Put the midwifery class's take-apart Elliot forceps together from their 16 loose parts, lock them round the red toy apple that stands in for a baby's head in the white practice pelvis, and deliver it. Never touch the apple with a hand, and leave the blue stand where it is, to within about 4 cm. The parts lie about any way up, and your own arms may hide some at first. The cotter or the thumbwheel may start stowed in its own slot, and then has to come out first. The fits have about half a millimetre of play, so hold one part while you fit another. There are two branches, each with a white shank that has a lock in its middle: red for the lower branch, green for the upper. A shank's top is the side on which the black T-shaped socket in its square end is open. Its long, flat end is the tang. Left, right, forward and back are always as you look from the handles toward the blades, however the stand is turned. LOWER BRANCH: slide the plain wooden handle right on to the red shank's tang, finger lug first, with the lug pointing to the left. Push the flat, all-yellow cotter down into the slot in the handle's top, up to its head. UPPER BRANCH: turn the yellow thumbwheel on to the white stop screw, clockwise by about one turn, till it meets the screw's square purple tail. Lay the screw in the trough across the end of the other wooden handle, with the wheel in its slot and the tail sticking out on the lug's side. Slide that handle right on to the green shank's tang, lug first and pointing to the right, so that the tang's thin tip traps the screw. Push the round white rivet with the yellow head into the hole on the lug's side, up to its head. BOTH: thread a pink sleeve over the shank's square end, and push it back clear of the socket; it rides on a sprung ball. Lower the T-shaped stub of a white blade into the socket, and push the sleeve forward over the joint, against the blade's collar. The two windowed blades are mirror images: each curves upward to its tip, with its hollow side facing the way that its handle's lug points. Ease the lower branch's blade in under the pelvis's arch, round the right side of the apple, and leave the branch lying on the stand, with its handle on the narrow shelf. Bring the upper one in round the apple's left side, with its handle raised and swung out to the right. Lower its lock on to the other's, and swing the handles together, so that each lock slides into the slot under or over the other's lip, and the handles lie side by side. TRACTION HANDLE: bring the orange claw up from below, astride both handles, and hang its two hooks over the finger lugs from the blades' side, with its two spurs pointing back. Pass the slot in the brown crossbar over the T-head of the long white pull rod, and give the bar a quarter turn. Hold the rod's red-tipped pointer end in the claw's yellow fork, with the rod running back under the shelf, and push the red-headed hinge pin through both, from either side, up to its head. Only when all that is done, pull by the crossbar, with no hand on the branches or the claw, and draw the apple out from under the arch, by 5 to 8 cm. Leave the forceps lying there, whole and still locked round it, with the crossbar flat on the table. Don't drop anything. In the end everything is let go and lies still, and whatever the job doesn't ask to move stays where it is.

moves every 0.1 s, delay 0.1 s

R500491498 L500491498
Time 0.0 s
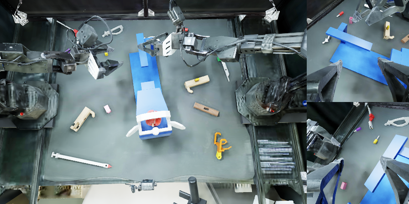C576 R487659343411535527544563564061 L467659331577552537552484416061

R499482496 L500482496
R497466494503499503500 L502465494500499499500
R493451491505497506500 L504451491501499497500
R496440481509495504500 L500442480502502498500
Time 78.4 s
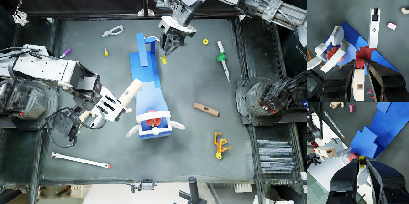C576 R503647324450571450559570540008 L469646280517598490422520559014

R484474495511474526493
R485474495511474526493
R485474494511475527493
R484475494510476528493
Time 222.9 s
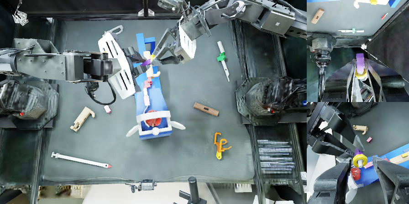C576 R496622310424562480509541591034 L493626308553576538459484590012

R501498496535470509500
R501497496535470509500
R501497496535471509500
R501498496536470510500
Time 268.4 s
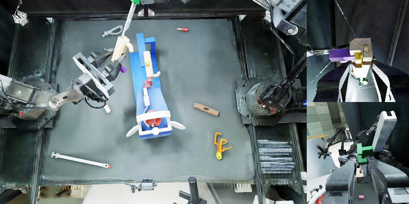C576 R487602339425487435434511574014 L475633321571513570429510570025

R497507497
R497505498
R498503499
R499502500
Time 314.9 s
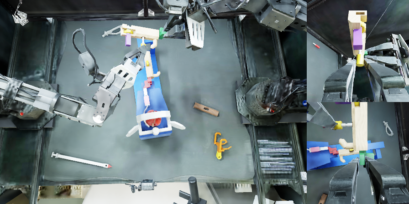C576 R504626331434575508498487599008 L491624320544509589538408491012

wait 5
L500499502501500500490
L500499505
L500498508
L500498510
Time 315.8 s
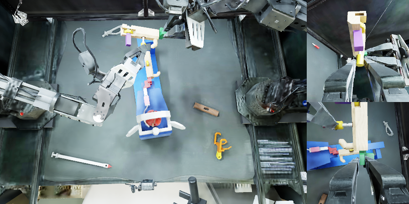C576 R504626331434575508498487599008 L491624321545509589537408490012

L500498511501500500490
L500498513
L499497514
R500501498 L499497513502499500490
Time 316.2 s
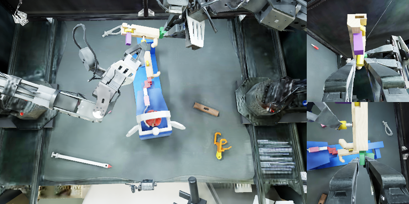C576 R504626331434575509498487599008 L491624324545508589537408490012

R500501498 L499498510
R500501498 L499498506
L499499504
L500499504
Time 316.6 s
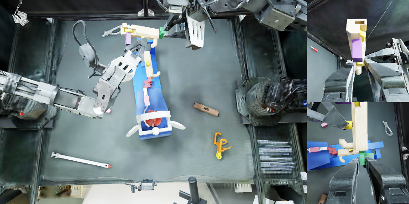C576 R504626331434575509498487599008 L491624325545507589538408489012

L500499503
L500499503
L499499503
L499499504
L499499503
L499499503
L499499503
L499499503
L499499503
L500499503
L500499503
L500499501
L500499499
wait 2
L500499500500499500516
L500499500500499500516
L500499500500499499512
R501500503 L501500498
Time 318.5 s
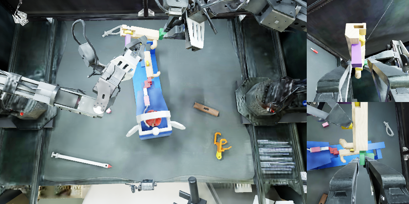C576 R504626330434575508497487599008 L491623326544506590538408488027

R501500503 L502501498
R501500503 L502501498
R501500503 L502501498
R501500502 L502501498
R501500503 L502501497
R501500502 L502501497
R501500502 L502501497
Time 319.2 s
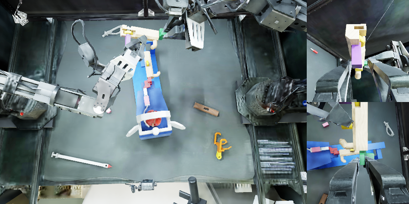C576 R504626330434575508497487599008 L491623326544506590538408488027

R501500503 L497499489
R501500502 L493497480
R501500503 L490498474499504499500
R500499503 L489498470498508498500
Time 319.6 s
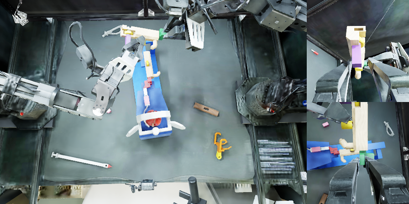C576 R504626330434575508497487599008 L489622324543506590537408488027

R500499503 L494501478495517494518
R501499502 L500504486492524491518
R500499503 L506507487489531490510
R500499503 L509511487488533490500
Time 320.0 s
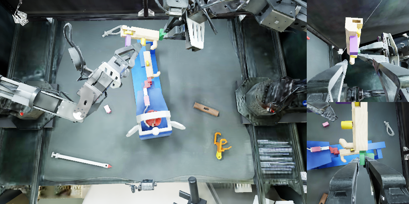C576 R504626330434575508497487599008 L489621317565506576521403489044

R500499503 L508521483485534495500
R500499503 L506529478484534500500
R500499503 L499542474481533507500
R500499503 L493552472480531512500
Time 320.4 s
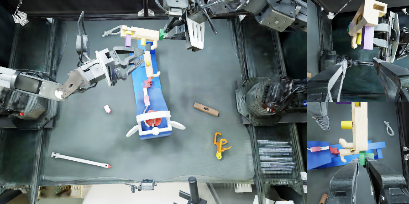C576 R504626330434575508497487599008 L491628312589513543513401504044

R500498503 L484563474479527519500
R500499502 L476570476479523524500
R500499502 L469572481478518525500
R500499502 L477548487485510519500
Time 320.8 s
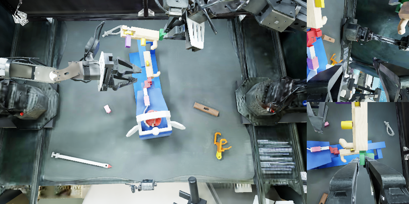C576 R504626330434575508497487599008 L485648305591540509538410522044

R500499502 L477543488486507519500
R500499502 L482533489492505516500
R500499502 L470547491490506523500
R500499502 L460558493487506528500
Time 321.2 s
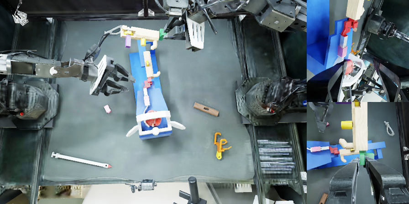C576 R504626330434575508497487599008 L478659302582557497554423532044

R500499502 L452563494482504533500
R500499502 L448564492480502536500
R500499502 L447559490479500536500
R500499502 L447555488478499536500
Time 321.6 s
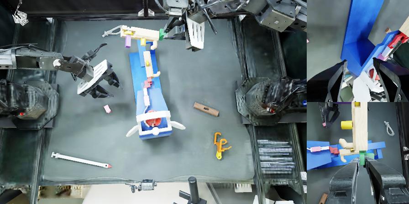C576 R504626330434575508497487599008 L462678301556580479579456544044

R500499502 L454546487478499533500
R500499502 L460539485479499529500
L474533485484499520500
L488527485489498513500
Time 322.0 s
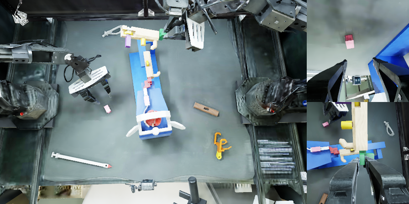C576 R504626330434575508497487599008 L449691298530587461586493550044

L494518487493499507500
L496511490495499504500
L496506491496499503500
L495505491497499503500
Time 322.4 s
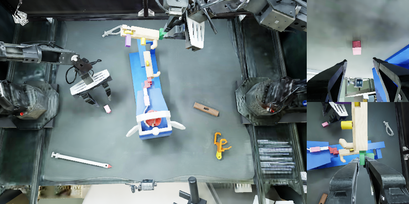C576 R504626331434575508497487599008 L449695297527587458586497551044

L497503492497500502500
L498501493497500501500
L498501493497500502500
L498502493497499502500
L499501493497499501500
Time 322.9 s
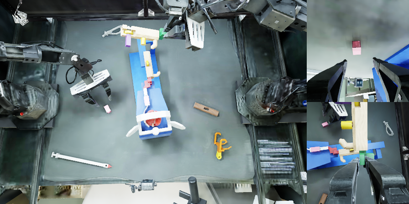C576 R504626331434575508497487599008 L449695297527587458586497550044

L499502493497499502500
L498502492497499502500
L498501493497499502500
L498501493497499502500
L498502493497499502500
L499502493497499502500
L499501493
L498502492497500502500
L499502493497499502500
L499502494
L500508491497500501500
L501516487497500501500
L501519486496500502500
L499520483496500503500
L497518484496500503500
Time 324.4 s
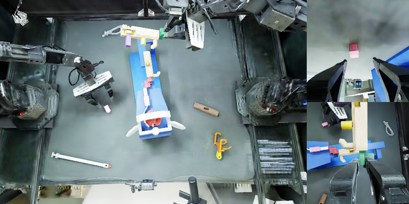C576 R504626331434575508497487599008 L451699296528586458586496550044

L496517485496500503500
L496516486497500503500
L496516485497500503500
L495512486497500503500
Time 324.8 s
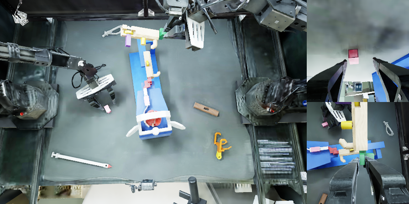C576 R504626331434575508497487599008 L452702295529586458586496550044

L494508488497500503500
L493506489497500503500
L493506489497500503500
L493506489497500504500
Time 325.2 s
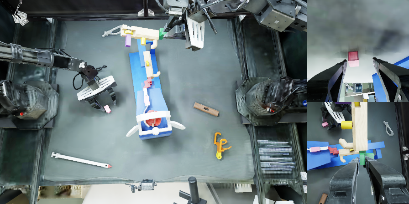C576 R504626331434575508497487599008 L452703294529586458586495550044

L493505489497500504500
L493505490497500504500
L494505490497500503500
L494505490497500503500
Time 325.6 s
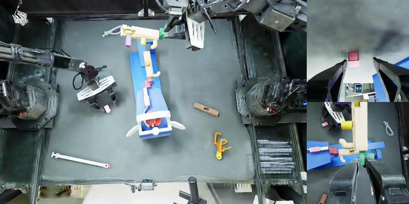C576 R504626331434575508497487599008 L452703294529586458586496550044

L494505490497500503500
L493505489496500503500
L493505489496500503500
L493505490497499504500
L493505490497499504500
L491508487497500504500
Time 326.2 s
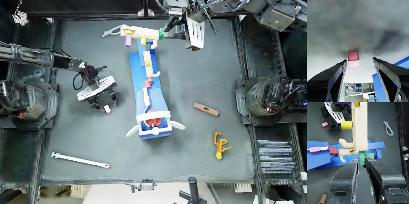C576 R504626331434575508497487599008 L452703294529586458586496550044

L488510484497500503500
L489509485497500503500
L491507487497500503500
L495503492497500503500
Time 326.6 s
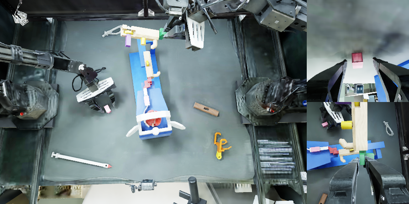C576 R504626331434575508497487599008 L451704293529586458586496550044

L497501495497500503500
L498501496497500503500
L499501495497499503500
L499502495497498503500
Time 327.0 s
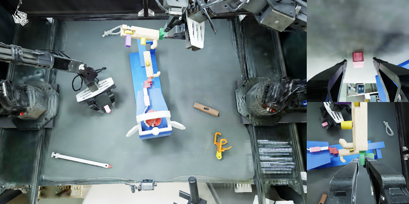C576 R504626331434575508497487599008 L451704293528586457587496549044

L498503495497498503500
L498503494497499502500
L498502494497499502500
L498503494497499502500
L498503495498499502500
L498503495497498502500
L498503494497498502500
L498502495498499502500
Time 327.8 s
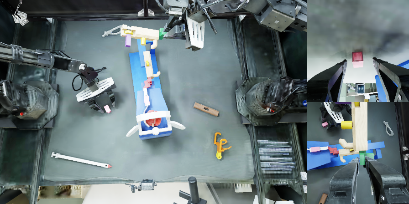C576 R504626331434575508497487599008 L451704293528586457587497549044

L497503494498499502500
L497503494497499502500
L496504492497499502500
L495505490497499503500
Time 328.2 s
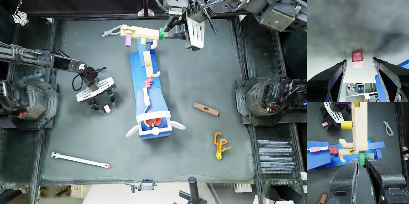C576 R504626331434575508497487599008 L451704293528586457587496549044

L495505490497499503500
L495505491497499503500
L496504493497499503500
L496502495497499503500
L496502495497499503500
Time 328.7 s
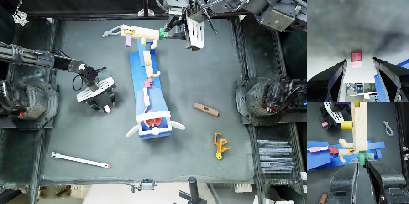C576 R504626331434575508497487599008 L451704293528586457587497549044

L497503494497499503500
L498502495498499502500
L498502495498498502500
L498502494497498502500
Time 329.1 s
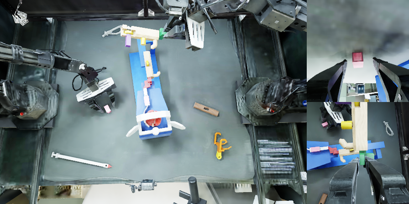C576 R504626331434575508497487599008 L451704293527586457587497549044

L498502494497499502500
L498502494497499502500
L498502494498499502500
L498502494498499502500
L498502494497498502500
L498502494497498502500
L498502494497499502500
L498502494497499502500
L498503493498499502500
L497504491498499502500
L497504491497499502500
L496504491497499502500
L496503493497499502500
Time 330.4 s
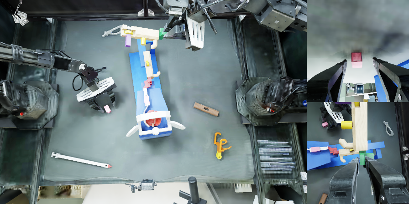C576 R504626331434575508497487599008 L452704293528586457587496550044

L496502495497499503500
L495503494497500503500
L496503494497499503500
L497502494497498502500
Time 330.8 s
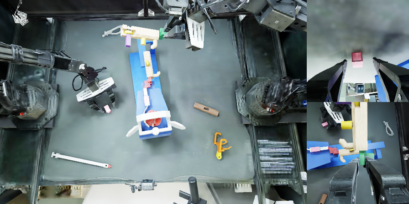C576 R504626331434575508497487599008 L451704293528586457587497549044

L498502495498499502500
L497503494498499502500
L497502494497499502500
L498502494497498502500
L497502494497499503500
L497502494497498502500
L498502494497499502500
L498502494498498502500
L498503495498499502500
L498502494498499502500
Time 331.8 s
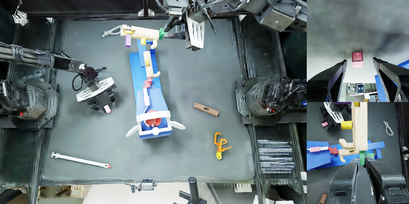C576 R504626331434575508497487599008 L451704293528586457587497549044

L497502494497499502500
L498502493497499502500
L498502494497499502460
L498502494497499502460
L498502494497499502470
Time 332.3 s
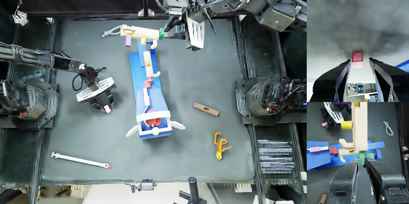C576 R504626331434575508497487599008 L451704293527586457587497549017

L498502494498499502484
L498502495498499502484
L498502494498499502484
L498502494497499502490
L498502494497499502490
L498502494497499502490
L498502494497498502490
L498503494497499502490
L498502494498499502490
L497503494498499502490
L498502494497499502490
L498502494497499502490
L498502494497498502490
L498502495498499502490
L498502494498499502490
L498502494497499502490
R498497500494503502493 L498493494497499502490
R496495501487505504493 L498483494497499502490
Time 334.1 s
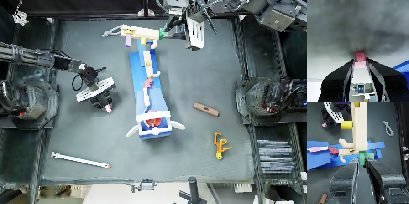C576 R504626330434575508498488599008 L451704293527586457587497549017

R493490503479508508493 L500473496502500500490
R490489504474510510493 L500470499506501498490
R487485505469512513493 L507467506514504491490
R484481504467513514493 L512467510520506487490
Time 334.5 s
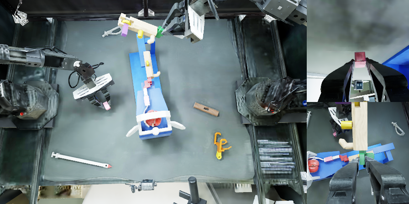C576 R502622331427569496507513599008 L451695295529588463587493549017

R484477506466513516493 L523464514524506481490
R484475507466513517493 L530462516525506477490
R486476509468513517493 L538458516524506473490
R488481510469512515493 L542455514522506472490
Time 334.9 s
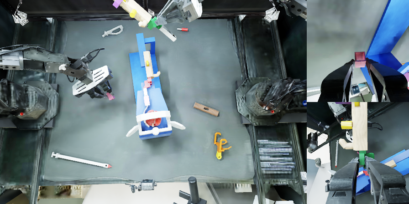C576 R497611334413546484516557580008 L460681304551586491583455534017

R491488510474510512493 L544451510521507471490
R493492509478508509493 L545449508520507471490
R496498506486505505493 L545446504520508470490
R497503503493502502493 L544444503520508470490
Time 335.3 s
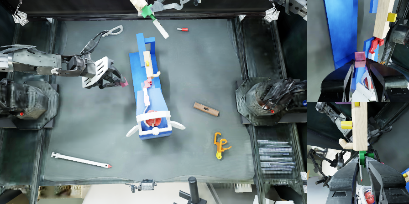C576 R495606336406531483515578561008 L475663311577564509563423511017

R498506502497501500493 L542441499520509470490
R499507501 L541440497520509470490
R499507500 L541444496521508471490
R499506500 L540448495520507471490
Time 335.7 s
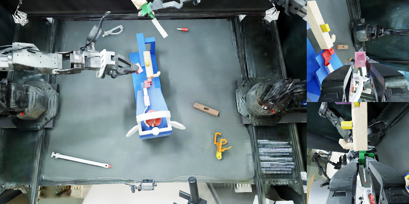C576 R495606337406530484515579559008 L487644313593533514535408484017

R499506500 L540452495520506471490
R499506500 L539455496521506471490
R499506500 L541469501521506474490
R499506500 L542480507520505476490
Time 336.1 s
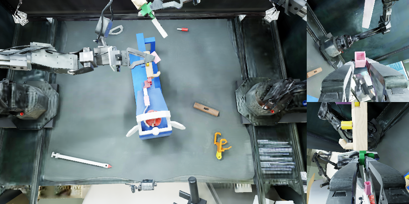C576 R495606337406530484515579559008 L502625313599492509497411454017

R499506500 L536497514515503482490
R499506500 L529506516510502488490
R500505500 L513504515505501494490
R500503500 L499498515502500497490
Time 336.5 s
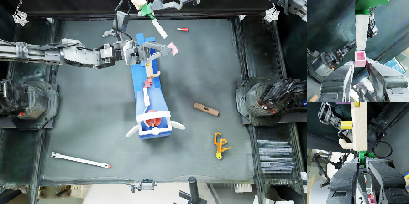C576 R495607337406530484516580558008 L512625320597475503482422440017

R500503500 L496496509
R499502499 L498497503
L499498499
L499498498
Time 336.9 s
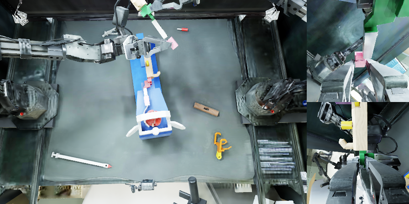C576 R495607337406530484516580558008 L511625322597474503481423439017

L499498498
R500502500 L499498498
L500498498
L500498498
L500498498
L500498498
L500498498
L500498498
L500498498
L500498498
L499498498
L499498498
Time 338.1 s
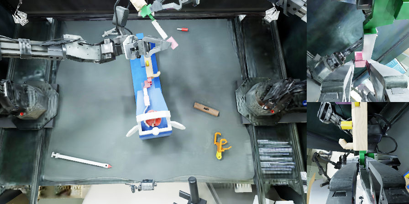C576 R495607337406531483516580558008 L511624323596474504481422440017

L500498497
L500499497
R500500500 L498498495499502501490
R500500498 L497497494498503503490
L495496494498504503490
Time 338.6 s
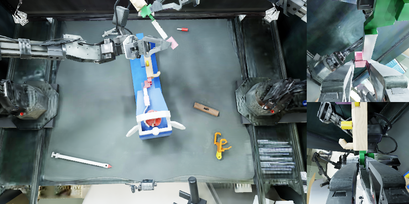C576 R495608337406531483516580558008 L511624322597475503481421442017

L494496494499504504490
R499498499 L496498496500502503490
R499498498 L497500500
L498501502
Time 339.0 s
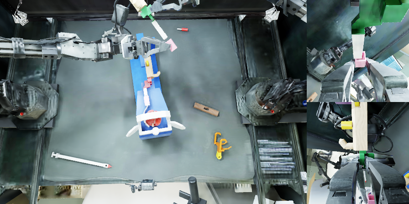C576 R495608337406531483516580558008 L510623320597478499481420443017

R500498499 L498501501
R500498499 L498501501
R500498499 L498501501
R499498498 L498501501
R499498498 L499501502
R500498498 L499502501
